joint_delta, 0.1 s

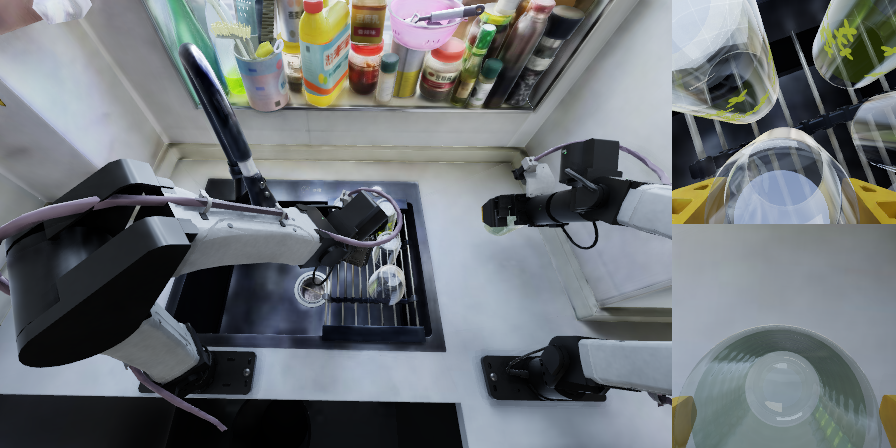R joints -6 82 42 -22 -5 -9, 324 -328 66, 48 5 -87, 8 -100 -1, 93. L joints -53 101 51 -14 -15 -29, 263 36 26, 47 -19 -86, -34 -94 2, 56. Camera -20 59 584, 51 1 -86, 2 -100 0

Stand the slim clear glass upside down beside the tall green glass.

R503501501501500499498 L498521508495498499486
